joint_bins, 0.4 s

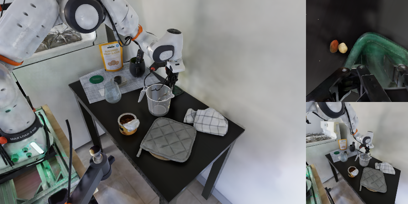R joints 1 52 -6 -85 9 140 58, 720 -48 16, 4 2 -100, 92 39 5, 25. Camera 86 -670 691, 47 59 -66, 78 -63 -1

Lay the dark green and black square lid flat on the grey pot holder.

133 128 129 128 126 129 124 77
